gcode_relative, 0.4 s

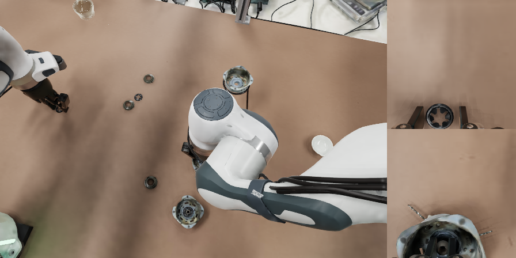R 358 20 31, 0 0 -100, 1 -100 0, 14. L 419 540 12, 0 0 -100, 2 -100 0, 40. Camera 147 1 757, 38 9 -92, 25 -97 0

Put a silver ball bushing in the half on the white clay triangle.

T1 G91 G1 X0.4 Y0.0 Z-0.4 A0.0 B0.0 C0.0 S0.3
T2 G91 G1 X0.0 Y0.0 Z0.0 A0.0 B0.0 C0.0 S38.7
